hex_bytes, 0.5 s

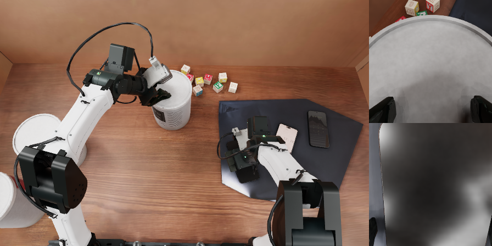R 204 832 229, -5 99 13, 96 2 28, 94. L -73 650 413, 66 68 32, 42 2 -91, 56. Camera 856, -1 91 41, 100 1 0

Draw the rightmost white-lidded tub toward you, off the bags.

8617F653373DA5D7DE0348007F77FD8008008006D6
